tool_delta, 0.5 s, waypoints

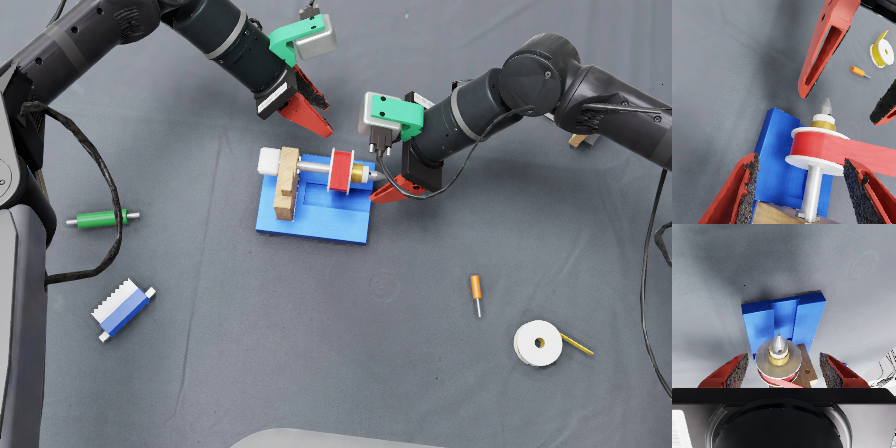R 55 831 255, -62 77 -15, -8 -26 -96, 71. L -20 806 312, 67 66 -35, 11 -55 -83, 46. Camera 921, 0 97 22, 100 0 0

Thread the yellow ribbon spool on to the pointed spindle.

R655605449478507436501 L500500500500500500501
